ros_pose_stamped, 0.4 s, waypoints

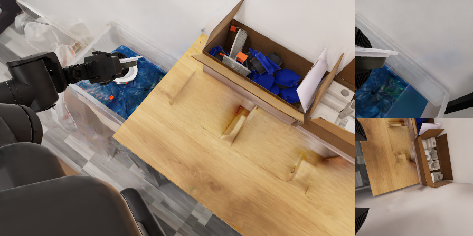R 264 -229 447, 57 9 -81, 15 -99 0, 94. L 289 511 -117, 71 21 -67, -30 -77 -56, 30. Camera 167 -4 674, 20 30 -93, 83 -55 0
right_pose: {position: {x: 0.2643, y: -0.2285, z: 0.4470}, orientation: {x: -0.950, y: -0.072, z: -0.304, w: 0.022}}
right_gripper: {position: 0.0944}
left_pose: {position: {x: 0.2894, y: 0.5112, z: -0.1168}, orientation: {x: -0.877, y: 0.255, z: -0.344, w: 0.218}}
left_gripper: {position: 0.0304}

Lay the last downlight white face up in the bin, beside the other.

left_pose: {position: {x: 0.3340, y: 0.4809, z: -0.2282}, orientation: {x: -0.834, y: 0.427, z: -0.205, w: 0.282}}
left_gripper: {position: 0.0000}
